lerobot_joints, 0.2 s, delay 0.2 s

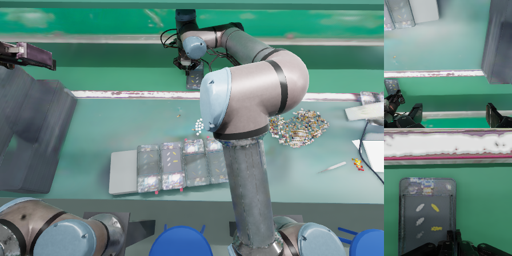R joints 105 -37 62 -114 -90 17, 730 34 3, -1 0 -100, 3 100 0, 5. L joints 71 -126 112 -102 -81 -14, 376 361 431, 47 0 -88, 3 100 2, 88. Camera 69 1 764, 42 1 -91, 1 -100 0
{"right_j1.pos": 105.4, "right_j2.pos": -36.7, "right_j3.pos": 61.6, "right_j4.pos": -114.0, "right_j5.pos": -89.5, "right_j6.pos": 17.5, "right_grip.pos": 6, "left_j1.pos": 71.3, "left_j2.pos": -125.8, "left_j3.pos": 111.7, "left_j4.pos": -102.0, "left_j5.pos": -81.0, "left_j6.pos": -14.4, "left_grip.pos": 100}

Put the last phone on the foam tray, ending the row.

{"right_j1.pos": 108.2, "right_j2.pos": -45.6, "right_j3.pos": 69.7, "right_j4.pos": -113.3, "right_j5.pos": -89.5, "right_j6.pos": 19.2, "right_grip.pos": 0, "left_j1.pos": 71.3, "left_j2.pos": -125.8, "left_j3.pos": 111.7, "left_j4.pos": -102.0, "left_j5.pos": -81.0, "left_j6.pos": -14.4, "left_grip.pos": 100}
